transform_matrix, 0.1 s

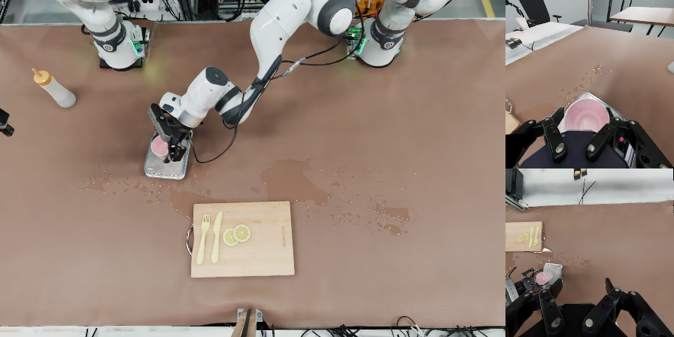R 553 -588 404, 15 6 -99, 5 -100 -5, 85. L 470 -297 96, 37 -62 -69, -86 -51 0, 85. Camera 864 34 1036, -33 -2 -94, 0 100 -2
right matrix: 0.988 0.046 0.150 0.553 0.037 -0.998 0.060 -0.588 0.153 -0.054 -0.987 0.404; gripper: 0.085
left matrix: 0.355 -0.859 0.369 0.470 -0.591 -0.512 -0.623 -0.297 0.724 0.003 -0.689 0.096; gripper: 0.085

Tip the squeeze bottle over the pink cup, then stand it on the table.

right matrix: 0.918 0.282 0.278 0.492 0.236 -0.953 0.189 -0.651 0.318 -0.108 -0.942 0.374
left matrix: 0.351 -0.862 0.366 0.455 -0.592 -0.506 -0.627 -0.266 0.726 0.004 -0.688 0.161
